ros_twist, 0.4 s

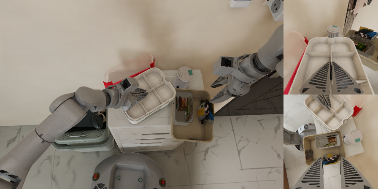R 485 -308 238, 2 17 -98, 99 -13 0, 56. L 508 -46 120, 43 -57 -70, -80 -60 0, 3. Base. Camera 165 -34 931, 38 0 -92, 8 -100 3

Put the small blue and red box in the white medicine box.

right_twist: {linear: {x: -0.002, y: -0.001, z: -0.002}, angular: {x: 0.00, y: 0.00, z: -0.01}}
right_gripper: {position: 0.057}
left_twist: {linear: {x: 0.000, y: 0.000, z: -0.007}, angular: {x: 0.00, y: 0.00, z: 0.00}}
left_gripper: {position: 0.000}
cmd_vel: {linear: {x: 0.000, y: 0.000}, angular: {z: 0.000}}
